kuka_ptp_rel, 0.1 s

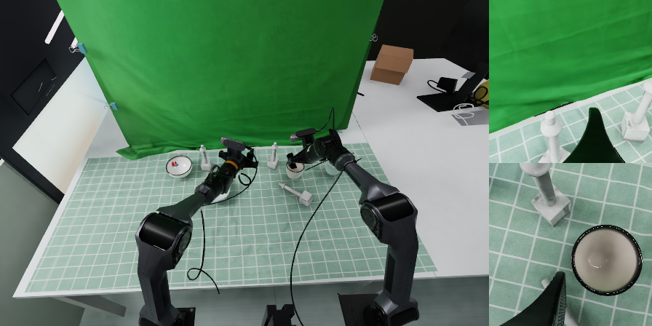R joints 16 120 -103 0 49 -1, 515 -153 131, 46 13 -88, 27 -96 0, 93. L joints -24 110 -74 0 -15 0, 523 64 192, 87 -39 -32, -41 -91 0, 45. Camera -84 70 855, 64 0 -77, -3 -100 -2

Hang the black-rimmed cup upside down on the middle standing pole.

R: PTP_REL {A1 -0.02, A2 0.05, A3 -0.07, A4 0.01, A5 0.02, A6 -0.04}
R: GRIP(93.4)
L: PTP_REL {A1 0.00, A2 0.00, A3 0.00, A4 -0.02, A5 0.00, A6 0.06}
L: GRIP(44.7)
